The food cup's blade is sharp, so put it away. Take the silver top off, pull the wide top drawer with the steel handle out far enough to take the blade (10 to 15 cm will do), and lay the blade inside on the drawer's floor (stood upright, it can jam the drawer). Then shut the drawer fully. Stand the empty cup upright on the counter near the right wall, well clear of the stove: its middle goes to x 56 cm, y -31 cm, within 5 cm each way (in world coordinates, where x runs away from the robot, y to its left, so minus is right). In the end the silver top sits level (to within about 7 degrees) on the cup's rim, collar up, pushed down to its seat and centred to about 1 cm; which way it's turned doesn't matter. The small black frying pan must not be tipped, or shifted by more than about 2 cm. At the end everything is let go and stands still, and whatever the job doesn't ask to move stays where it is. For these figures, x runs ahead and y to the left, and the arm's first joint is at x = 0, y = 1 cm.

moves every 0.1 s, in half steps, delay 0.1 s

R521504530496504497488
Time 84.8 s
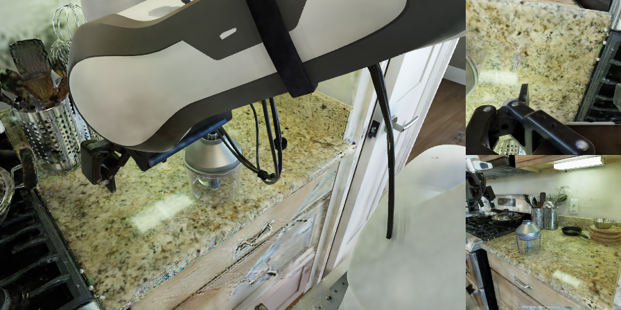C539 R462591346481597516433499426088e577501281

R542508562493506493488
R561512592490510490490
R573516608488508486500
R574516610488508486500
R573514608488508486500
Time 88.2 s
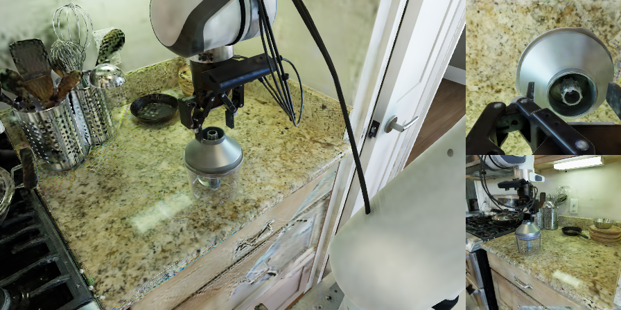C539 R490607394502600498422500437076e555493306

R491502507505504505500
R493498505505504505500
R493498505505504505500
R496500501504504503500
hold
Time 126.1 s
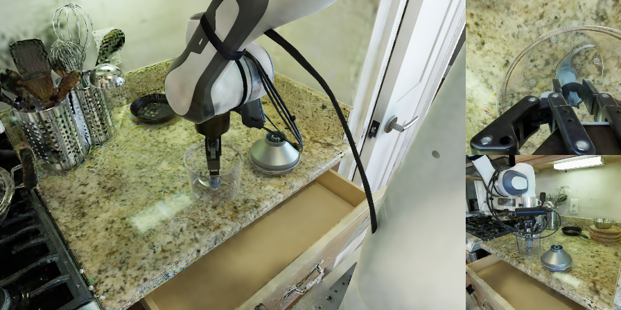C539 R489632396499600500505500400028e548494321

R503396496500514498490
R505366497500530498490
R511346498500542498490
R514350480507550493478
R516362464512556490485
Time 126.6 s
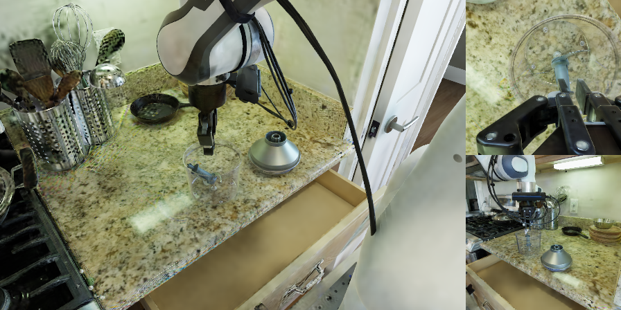C539 R486611395498600498488498401008e557493314

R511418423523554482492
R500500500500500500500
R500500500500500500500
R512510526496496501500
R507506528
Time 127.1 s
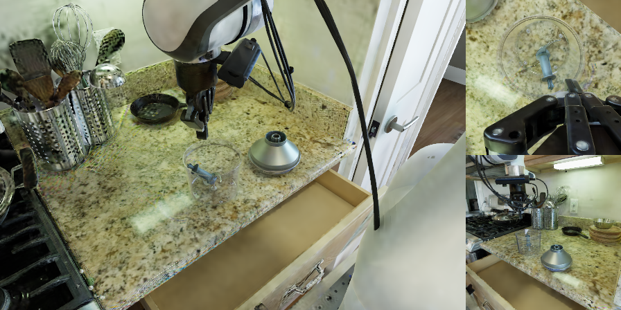C539 R485602388501600502474502404000e564494307

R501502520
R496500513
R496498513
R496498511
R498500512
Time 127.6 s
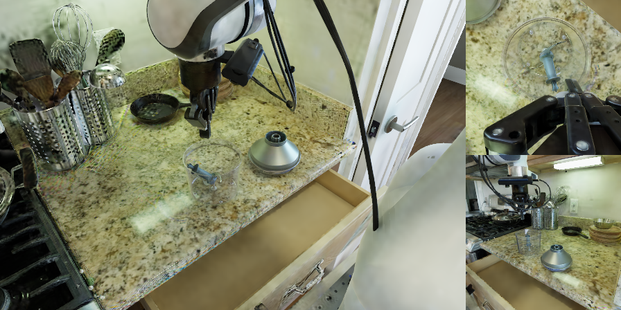C539 R485602390500600502474502403000e563494308

R501500508
R503502507
R503500505
hold
hold
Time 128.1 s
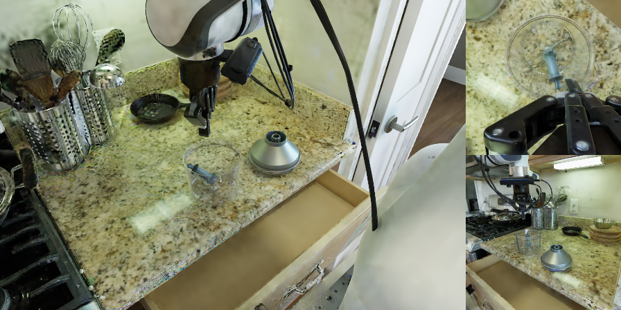C539 R485602391500600502474502403000e562493309

hold
hold
hold
R503524507500488514534
R506546515501474527534
R512570522502466535531
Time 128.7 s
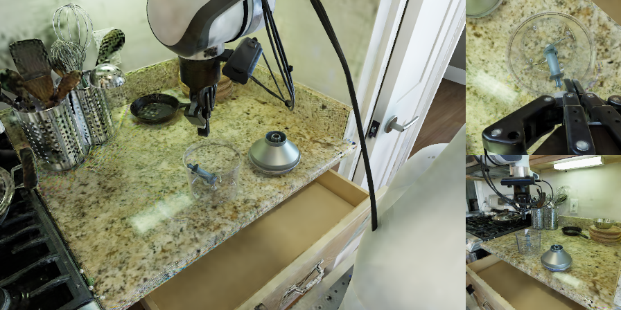C539 R484604393495600502479501402013e563494310

R519584520501462539521
R514586515501458541513
R508584514501456541500
R503560507501468527500
R498536500502482514500
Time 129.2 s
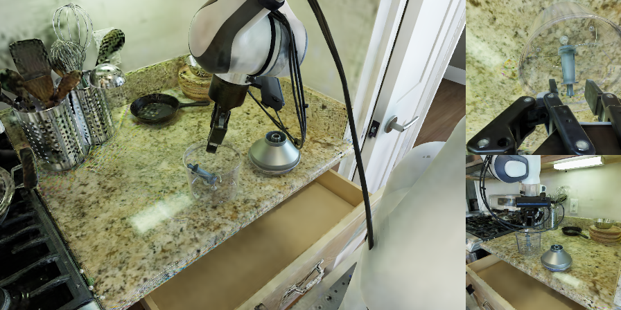C539 R489618399469595498503498400035e564494315

R491516492503490505500
R486504487502494502500
R488502488
R492502488
R493502491
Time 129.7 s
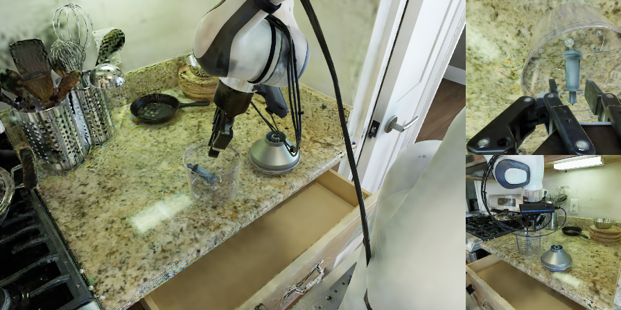C539 R488620399468595497507500400035e563494318

R497502491
R499502494
hold
hold
hold
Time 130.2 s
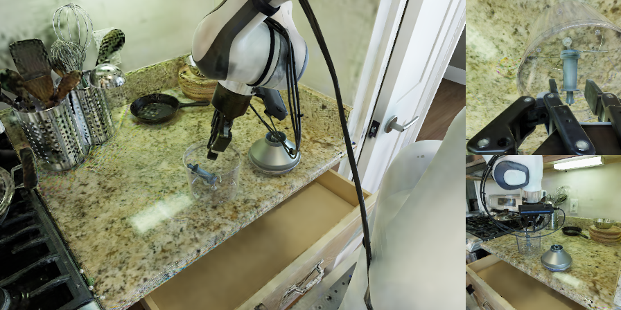C539 R487620398468595497507500400035e563494318

R500496500
R500496500
R500496500
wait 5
R496512487
R492522478
R487532480
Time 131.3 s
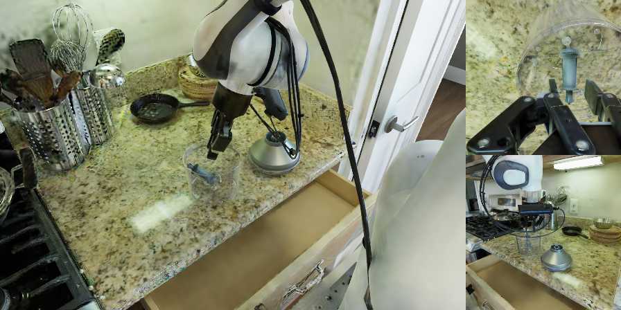C539 R487621397467594497507499400035e563494318

R484540485
R485544495
R487550504
R488554510
R488556512503502494500
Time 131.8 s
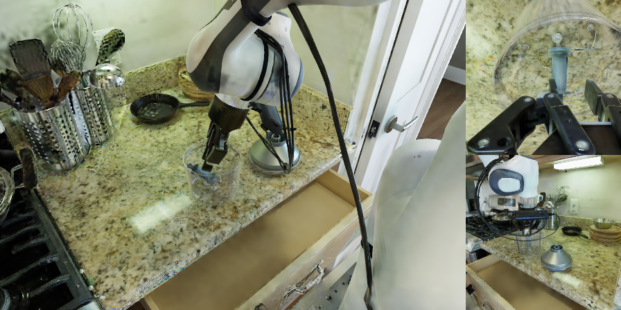C539 R484626393465593496507499400035e559494320

R487556514503502494500
R487556516503500492500
R491542519503500492500
R493528519503498492500
R495518519503500494500
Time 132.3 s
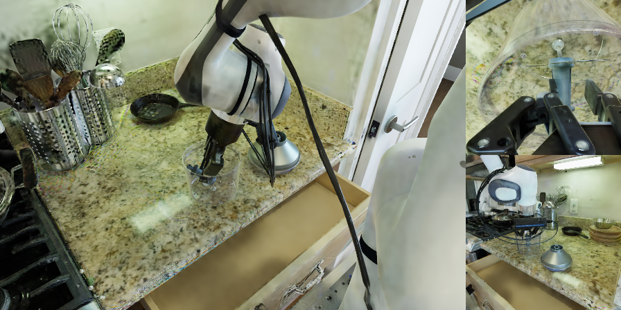C539 R483634392465594497506499400035e552494323

R495510519
R497506520
R497506518
R496506513
R496506510
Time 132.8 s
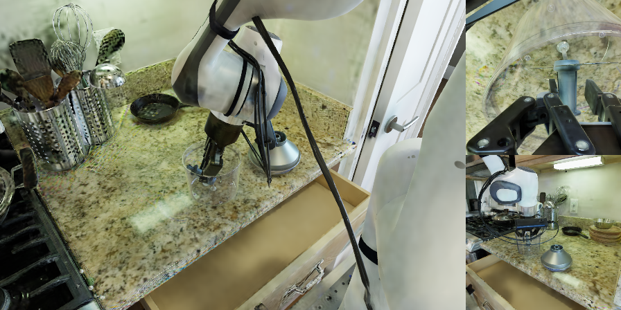C539 R482634394466594498506499400035e549495324

R499506506
R500504502
hold
hold
R500496498
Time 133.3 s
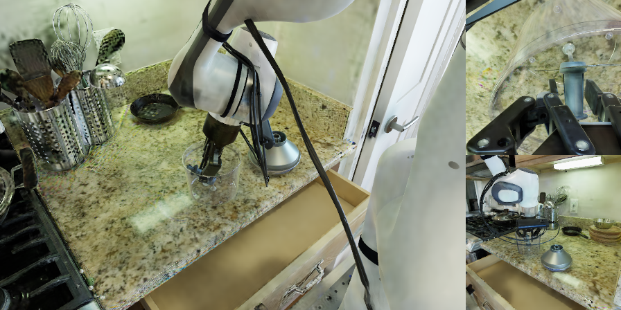C539 R482635395467594498506500400035e547495324

R500496498
R500496498
R500496498
R500496498
R500496498
R500496498
R500496498
R500496498
R500496498
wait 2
R503502496
R503502496
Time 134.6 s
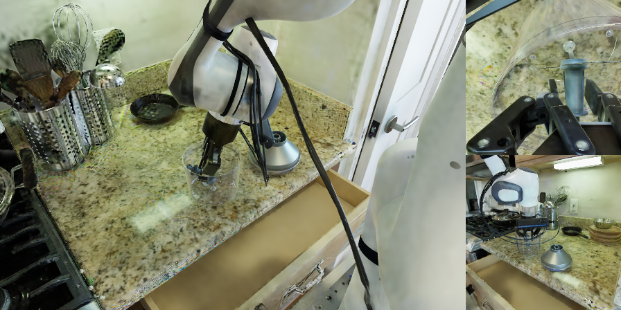C539 R482635395467594498506500400035e547495324

R505502497
R503502496
hold
hold
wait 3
R500502500500498498466
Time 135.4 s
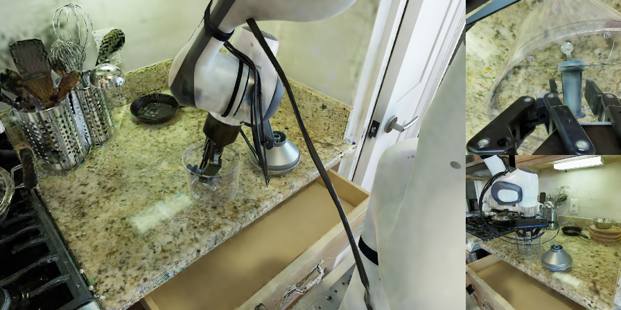C539 R482635395467594498506500400035e547495324

R498504498501498496466
R498504498501498496469
R500504498501498496479
R506486499501498496481
R510466500501498494481
